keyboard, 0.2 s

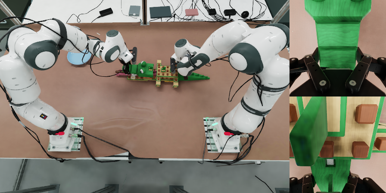R 292 1054 660, 27 96 -2, 7 1 100, 59. L -134 1010 690, 18 98 -2, -7 -1 -100, 76. Camera 1087, -2 91 42, 100 2 0

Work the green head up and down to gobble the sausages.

R> d5 s1 x41 L> d2 r8 j3 x40
